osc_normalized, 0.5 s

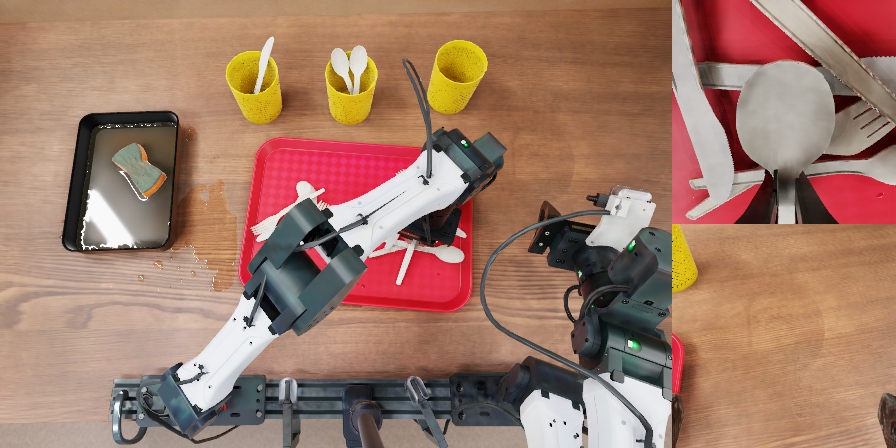R 251 -324 164, 82 -20 -54, -24 -97 0, 95. L 259 -105 36, -14 7 -99, -37 -93 -2, 10. Camera 55 30 790, 29 0 -96, -2 -100 -1

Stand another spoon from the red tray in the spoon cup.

[0.000, 0.000, 0.000, 0.000, 0.000, 0.000, -1.00, -0.029, 0.041, 0.124, -0.041, -0.112, 0.005, 1.00]
